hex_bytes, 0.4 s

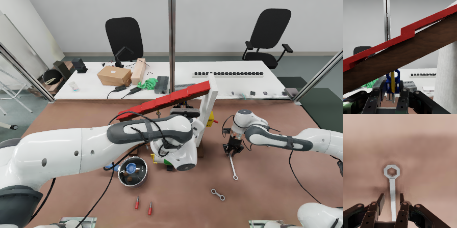R 413 908 361, -1 94 -35, 100 0 -3, 31. L 62 524 493, 3 12 99, 100 -1 -3, 28. Camera 930, 0 78 63, 100 0 0

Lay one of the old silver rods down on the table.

8008068057FF8007F9A107F88007FE80680C812FFE
